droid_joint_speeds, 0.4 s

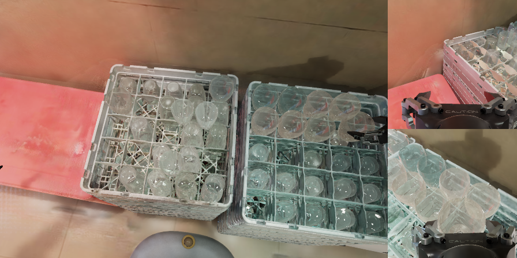R joints -102 -23 44 69 77 -13 -50, 554 -497 884, 46 36 -81, 62 -78 1, 88. L joints 117 -38 -107 -93 -37 27 77, 297 553 944, 68 -43 -59, -50 -86 5, 101. Camera 168 -29 1667, 36 5 -93, 13 -99 0

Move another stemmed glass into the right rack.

[-0.32, -0.03, 0.08, -0.05, 0.09, 0.18, 0.12, 0.27, 0.00, 0.00, 0.00, 0.00, 0.00, 0.00, 0.00, 0.00]
